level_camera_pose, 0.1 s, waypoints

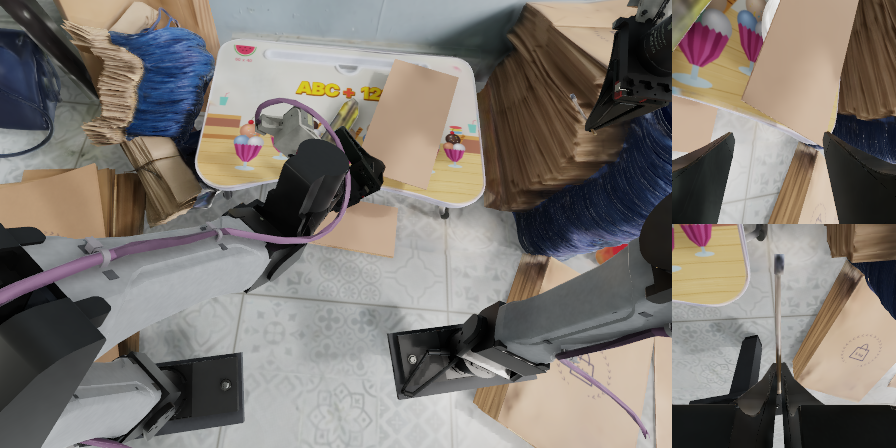R 376 360 281, 3 98 20, 99 0 -13, 3. L 68 482 253, 42 45 78, 66 -75 8, 67. Camera 571, 5 95 32, 100 -5 0
R594590320503598520599500487003 L517620313542545578566425508067

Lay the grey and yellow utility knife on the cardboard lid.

R594590320503598520599499486000 L514612317547549573578438491068
